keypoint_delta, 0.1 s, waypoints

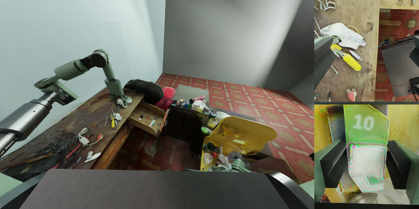R 437 932 136, 1 99 15, 59 -13 80, 40. L -271 450 483, 0 100 0, 95 0 -31, 73. Base. Camera 599, 0 69 73, 100 0 0

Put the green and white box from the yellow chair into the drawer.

R496483502506499503501500495 L499500500506500499498500501 B500500500
